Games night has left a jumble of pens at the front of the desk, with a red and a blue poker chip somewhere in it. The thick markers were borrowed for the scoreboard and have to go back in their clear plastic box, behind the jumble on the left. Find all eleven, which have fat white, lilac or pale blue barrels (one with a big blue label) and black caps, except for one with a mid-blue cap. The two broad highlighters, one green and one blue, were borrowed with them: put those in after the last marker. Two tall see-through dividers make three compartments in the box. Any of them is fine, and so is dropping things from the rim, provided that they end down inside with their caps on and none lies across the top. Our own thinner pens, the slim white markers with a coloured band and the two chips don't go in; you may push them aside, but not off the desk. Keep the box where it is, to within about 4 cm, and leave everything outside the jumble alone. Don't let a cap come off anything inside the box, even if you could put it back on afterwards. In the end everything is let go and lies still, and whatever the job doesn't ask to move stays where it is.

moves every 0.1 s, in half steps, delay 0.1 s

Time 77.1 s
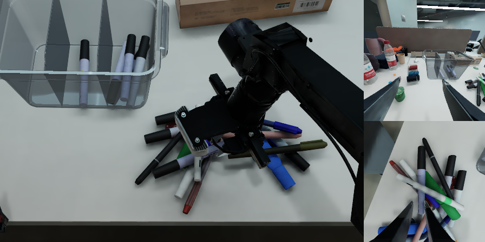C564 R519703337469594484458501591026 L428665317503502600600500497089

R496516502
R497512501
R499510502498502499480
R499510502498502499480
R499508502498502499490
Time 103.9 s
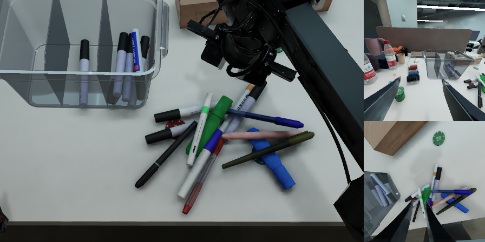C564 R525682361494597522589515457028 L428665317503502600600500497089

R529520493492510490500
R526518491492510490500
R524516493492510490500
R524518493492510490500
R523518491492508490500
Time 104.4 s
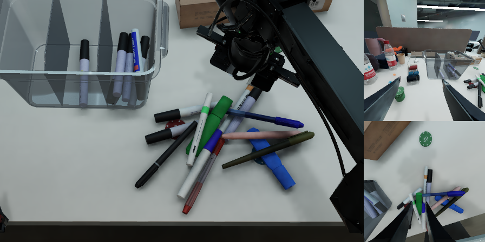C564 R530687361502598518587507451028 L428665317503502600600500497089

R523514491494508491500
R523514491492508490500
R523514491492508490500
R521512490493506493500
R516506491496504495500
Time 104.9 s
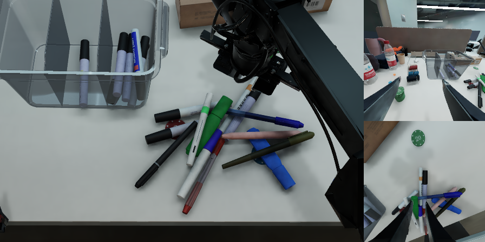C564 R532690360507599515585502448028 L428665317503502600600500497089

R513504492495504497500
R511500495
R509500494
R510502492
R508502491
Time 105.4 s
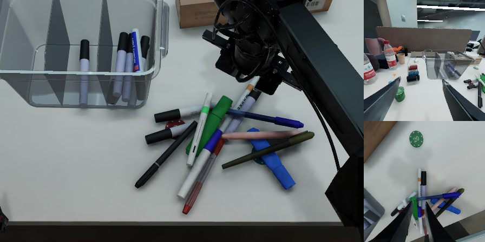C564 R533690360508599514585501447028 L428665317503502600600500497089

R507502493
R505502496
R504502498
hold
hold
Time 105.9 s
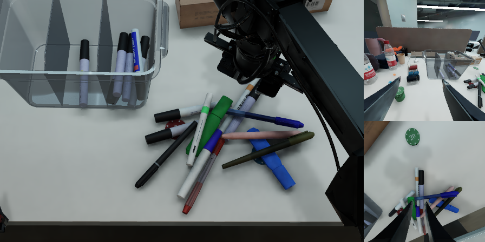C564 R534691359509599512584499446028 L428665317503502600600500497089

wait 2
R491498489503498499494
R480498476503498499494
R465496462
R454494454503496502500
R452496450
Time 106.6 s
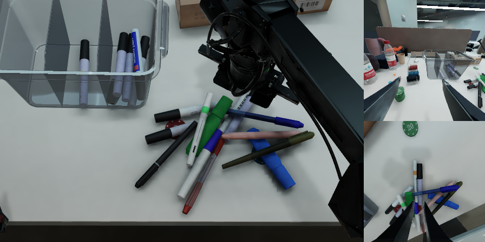C564 R531692353510599512585498447022 L428665317503502600600500497089

R453496451503496502500
R455496450
R455496450503496502500
R456496451
R456496451502498501500
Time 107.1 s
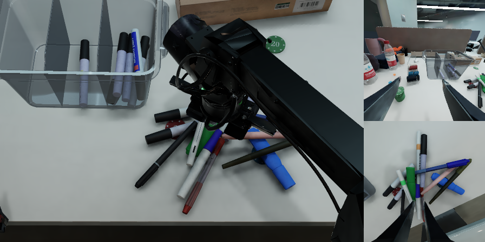C564 R521692341510599513587498450022 L428665317503502600600500497089

R458496455
R465498459502498501500
R472498466
R484496482
R486496485
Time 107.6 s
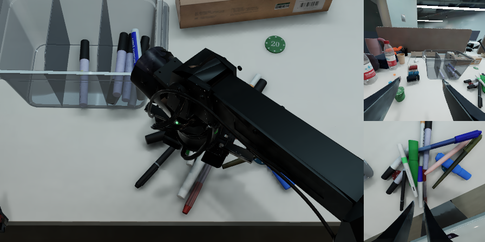C564 R512692331510599513587498452022 L428665317503502600600500497089

R487496487502498501500
R484496484
R486496485
R487496487
R488496489
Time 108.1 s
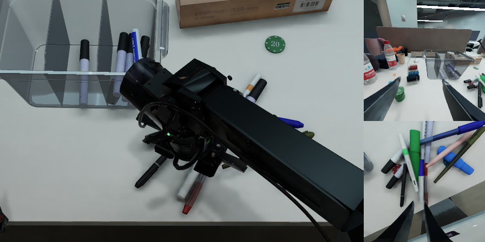C564 R510692327510599513588498452022 L428665317503502600600500497089

R486496488
R490496490
R495496494
R499496497
R498496499
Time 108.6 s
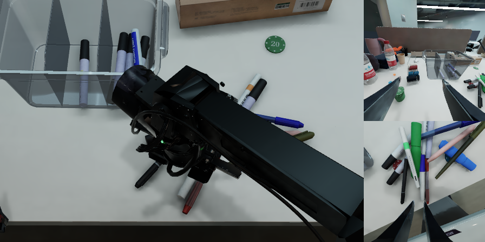C564 R508692325509599513588498452022 L428665317503502600600500497089

R498496499
R498496499
hold
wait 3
R498526499
R497554501
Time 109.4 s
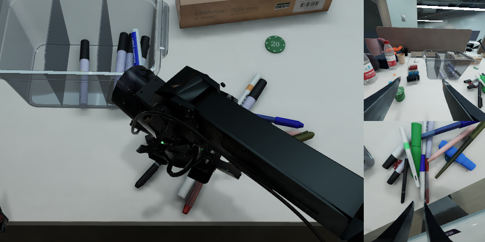C564 R508692325509599514588499452022 L428665317503502600600500497089

R497570505
R498576511
R502564511
R502548511
R499530509
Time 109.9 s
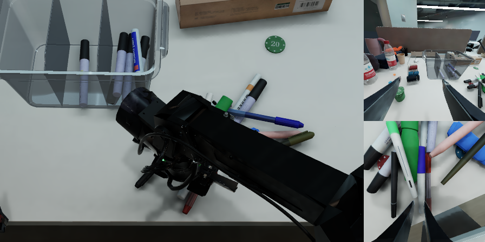C564 R508706326509599514588499452022 L428665317503502600600500497089

R499522504
R501516503
R499516504
R498514503499498502484
R498514503499498502484
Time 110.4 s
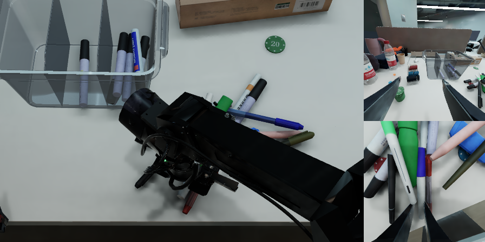C564 R509707326509598515588499452018 L428665317503502600600500497089

R494514501499498502492
R494516501
R496518502
R496518502
R494514501492500504500
R496508499488500507500
R495502497483500510500
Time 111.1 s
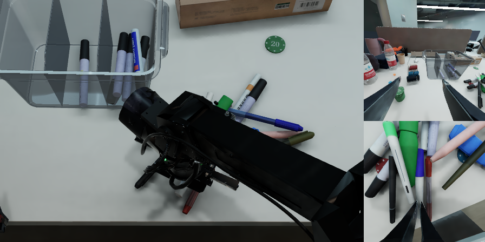C564 R509707327509599514588499452008 L428665317503502600600500497089

R495498494478498511500
R496492492475498512500
R497488491473498511500
R498486489473498511500
R497486486473498511500
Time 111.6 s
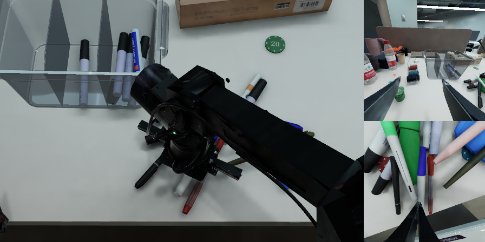C564 R508704327500600500588500452002 L428665317503502600600500497089

R495486482475498512500
R495484479475498512500
R493478478475498512500
R491472477476498510500
R494468481483498508500
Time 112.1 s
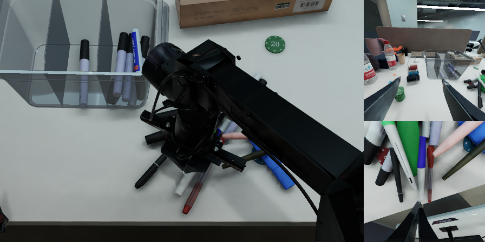C564 R507698325491598484588500452002 L428665317503502600600500497089

R496466485487498505500
R497460491495496507500
R496454495502494511500
R493452503514490519500
R489450509522488527500
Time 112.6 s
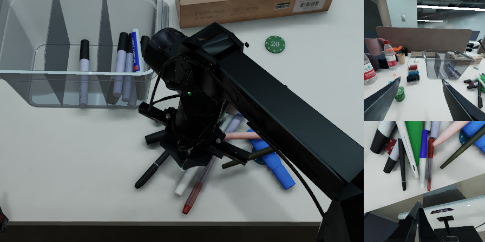C564 R506689323486597482589504454002 L428665317503502600600500497089

R484460516527486531500
R483466518529484532500
R482468519531482533500
R484466520530482535500
R484478516519488522500
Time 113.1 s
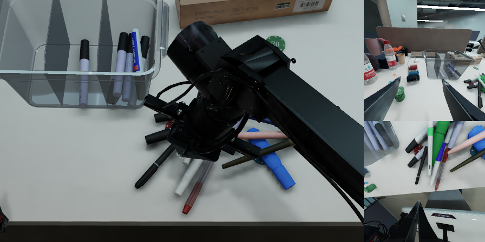C564 R504680326467594501589532468002 L428665317503502600600500497089

R486488510508494513500
R491498503501496506500
R493500500
R494500498
R494498498
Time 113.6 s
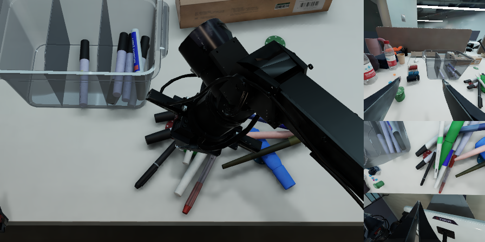C564 R503678328461592505588539472002 L428665317503502600600500497089

R496500499
hold
hold
hold
hold
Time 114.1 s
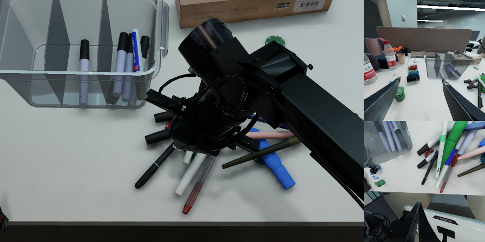C564 R503678327459591505588540473002 L428665317503502600600500497089

R501512496503508488519
R502524489510514475519
R502530487513520467511
R505530489514522466500
R508530491514522466500
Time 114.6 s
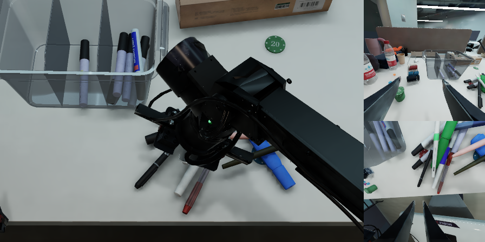C564 R502682325472595512591530470020 L428665317503502600600500497089

R511534488512522465500
R512534486512524465500
R512532489513524463500
R511532491515524464500
R512536489515522464500
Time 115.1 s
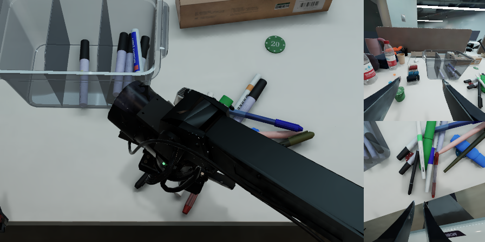C564 R502689322500597523590510458020 L428665317503502600600500497089

R511548491512516472500
R511556495510512482500
R512560508507508490500
R512562518505504496500
R513550521
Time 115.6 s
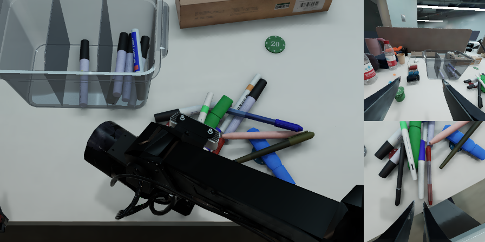C564 R503702319516595527587499451020 L428665317503502600600500497089

R512538518
R508522513
R507514507
R507508505
R507506505
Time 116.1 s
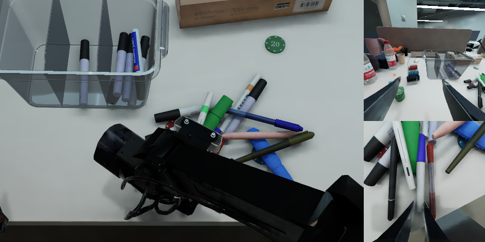C564 R505709322515595528587500450020 L428665317503502600600500497089

R508504503502500494485
R508502503502500494485
R508500503503502495491
R508500503503502495492
R506500502502500497492
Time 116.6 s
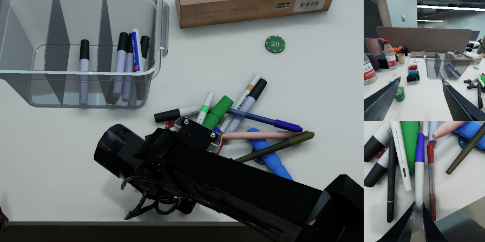C564 R505709322516595528587500450015 L428665317503502600600500497089

R504496501496500499490
R503490499491500503490
R499482497484500509490
R496476495480500511490
R496472492478500514490
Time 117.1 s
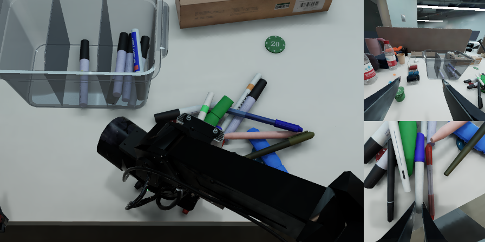C564 R506708323515596523587498450015 L428665317503502600600500497089

R496470492478500514490
R493468488477498516490
R491468484477498516490
R489466480477500516490
R486464478477500516490
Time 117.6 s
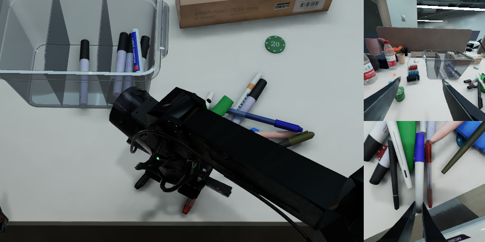C564 R505702321506600506586498450015 L428665317503502600600500497089

R485462475478500514490
R486462474479498513490
R489460478484498509490
R491458482488500507490
R492454487499498509490
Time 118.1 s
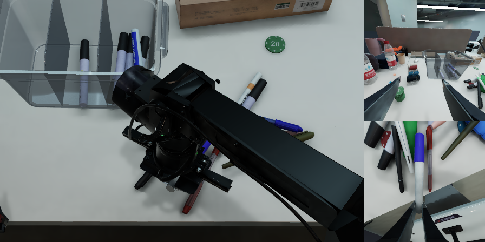C564 R502693318497600494587499450015 L428665317503502600600500497089

R491450492505494511490
R488446499517488521490
R488448507525484527490
R484458516530482530490
R482466519532480531490
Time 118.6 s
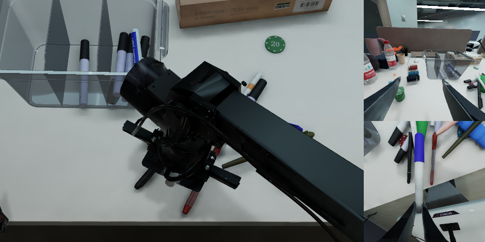C564 R501684317487599503589513457015 L428665317503502600600500497089

R483468522532480531490
R481464524532480531490
R483472518520486524490
R484482509510492514490
R489490502503496507490
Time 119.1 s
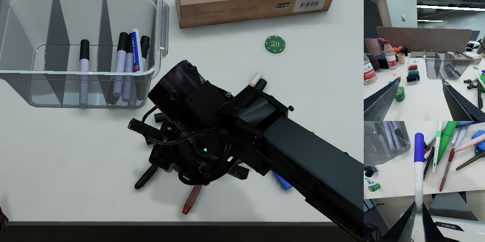C564 R500679321469593519589535472015 L428665317503502600600500497089

R491492499501498506490
R491492499501498506490
R491492499501498506490
R493492500
R496494499
R498496499
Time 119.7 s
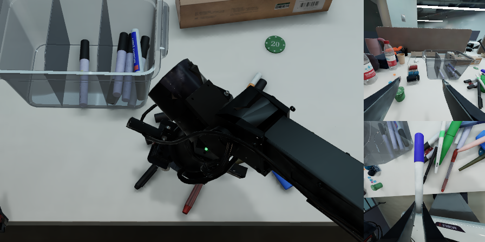C564 R499678321467592519589537473015 L428665317503502600600500497089

R497498501
hold
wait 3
R498482503502500501490
R495464507
R492444509501498503490
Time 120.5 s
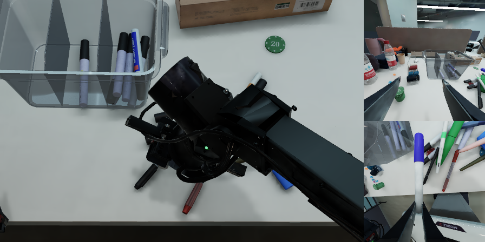C564 R498676322465592521588539474015 L428665317503502600600500497089

R493440507502496501490
R495440507
R496440509500498500490
R491444513502496501490
R486446517501494503490
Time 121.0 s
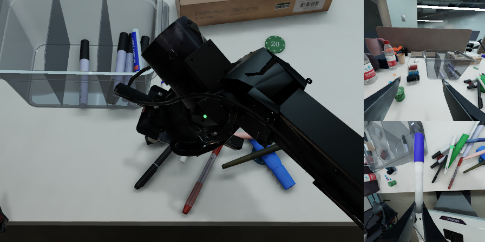C564 R495659325461589523587543478015 L428665317503502600600500497089

R478456529504492505490
R472464534507490507490
R466476542510490510490
R460484548511488512490
R455492552513486513490
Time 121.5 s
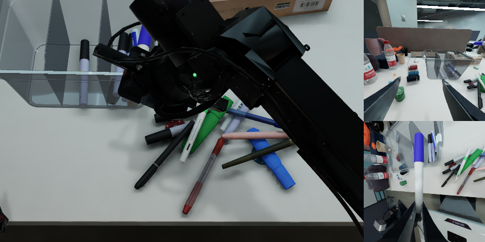C564 R488649333453585526585551486015 L428665317503502600600500497089

R453498555513486516490
R452500557515486517490
R449500557516486518490
R449504557516486516490
R452510557516486516490
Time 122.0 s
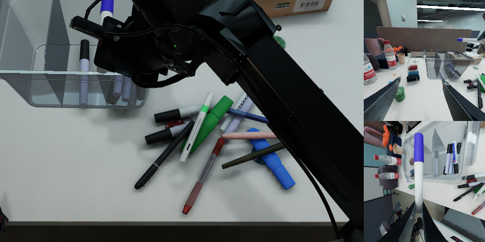C564 R477649346441575529579562501015 L428665317503502600600500497089

R454522553513488513490
R455528552513490513490
R460534545509492511490
R467534538508494510490
R476526527507496507490
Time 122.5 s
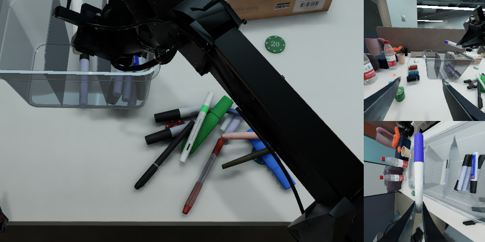C564 R467657357432568530573568512015 L428665317503502600600500497089

R483520522505498506490
R485520519
R487524515
R491522513502498501490
R491512513
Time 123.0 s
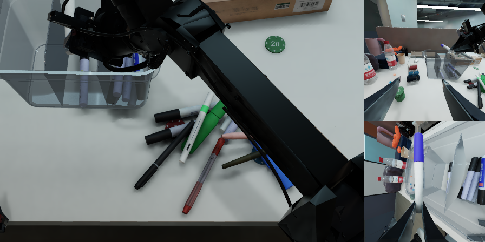C564 R464663360431566530571569514015 L428665317503502600600500497089

R492510512
R496506509
R494506508
R493508510
R493510510502498504490
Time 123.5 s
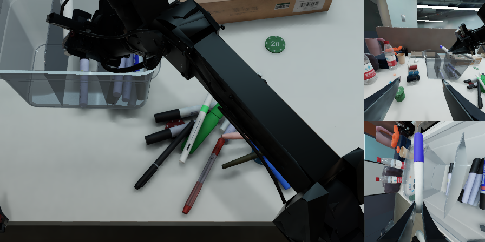C564 R462665362430565530571569515015 L428665317503502600600500497089

R497506508502498504517
R498500506502498504517
R499494504502500501513
R499492502
R499496502
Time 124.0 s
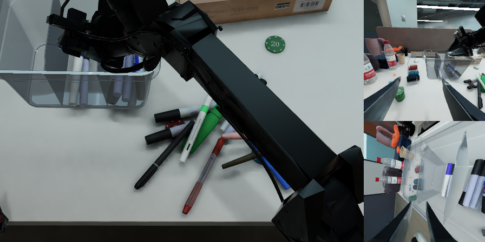C564 R462666363429564530570570516030 L428665317503502600600500497089

hold
hold
hold
hold
hold
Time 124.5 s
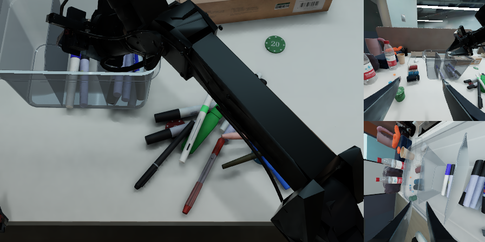C564 R462666363429564530570570516030 L428665317503502600600500497089

hold
R517496500498502499500
R533492498498504496500
R554482498499508494500
R569468501500510493500
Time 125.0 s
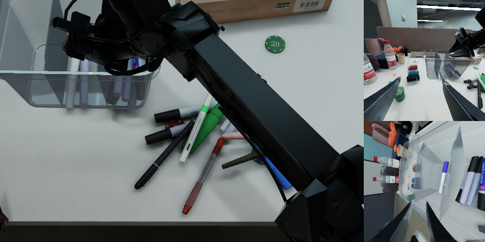C564 R465668362431567529572568513030 L428665317503502600600500497089

R575470500501510491500
R575482496500510490500
R577490497498510489500
R575490496497510491500
R575494496498512489500
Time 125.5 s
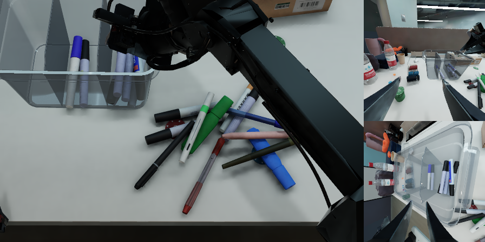C564 R482664362439572533578563506030 L428665317503502600600500497089

R575500496496512488500
R575508496496514485500
R574516495494516481500
R572522494493520478500
R571528492491522477500
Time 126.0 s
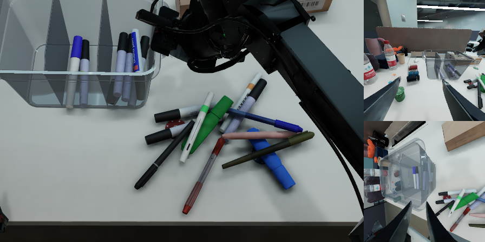C564 R499666361452580536585553495030 L428665317503502600600500497089

R568536493493526476500
R567540495491528474500
R565542496490528472500
R564546495490528472500
R564554495489530470500
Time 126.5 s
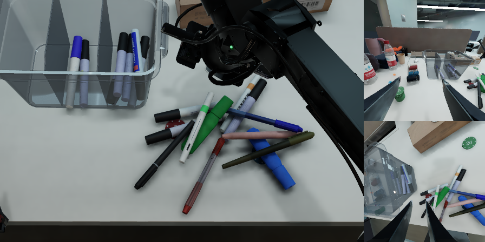C564 R513674360476589538591534477030 L428665317503502600600500497089

R565558493487530469500
R561552493489528470500
R552544494491526474500
R545534494493522478500
R531520497496514488500
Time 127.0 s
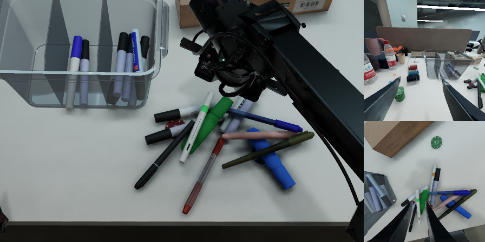C564 R524685359502594533590513458030 L428665317503502600600500497089

R526514498498512489500
R526516498498512489500
R527518496496512488500
R524516497495510489500
R522514496497510491500
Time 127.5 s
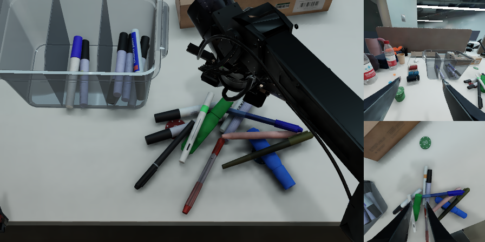C564 R528689358511595530587505452030 L428665317503502600600500497089

R524512497497510491500
R524512497497510491500
R522512496497508491500
R517506497499506494500
R511502498499504494500
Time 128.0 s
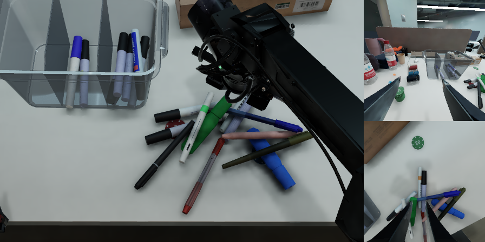C564 R531691358516595528585501448030 L428665317503502600600500497089

R508502498
R509502497
R509502497
R507502497
R504500498
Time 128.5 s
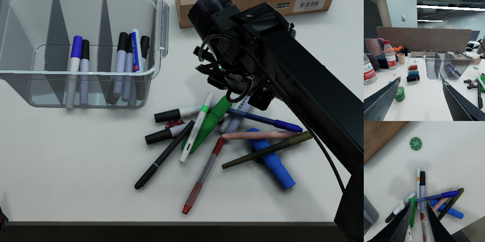C564 R532692358518594527584499446030 L428665317503502600600500497089

hold
hold
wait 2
R499500502500490500491
R499500502500480500491
R495498504502466501495
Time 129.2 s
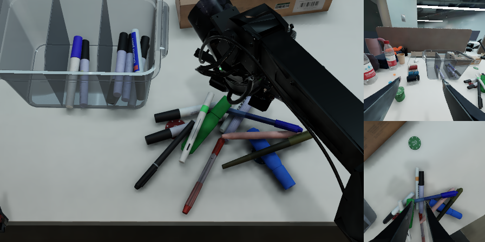C564 R533693357519594527586497448025 L428665317503502600600500497089

R492490509505458503500
R488488511505454503500
R486490510503452502500
R486492507503450502500
R487492508502450504500
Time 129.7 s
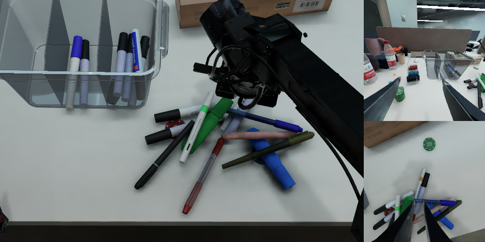C564 R533693358511594532597497477022 L428665317503502600600500497089

R486490510502452504500
R486490510505452503500
R486492507505450503500
R486490507505450503500
R483490508505450503500
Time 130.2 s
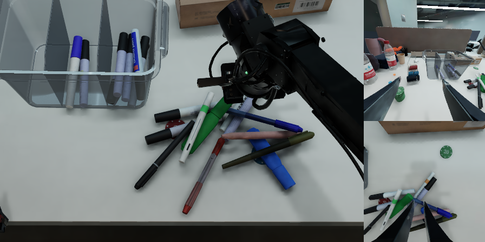C564 R532693359499594533599497512022 L428665317503502600600500497089

R484490506503450502500
R486490507502450504500
R487490505502450504500
R486490507504450505500
R484490506505450503500
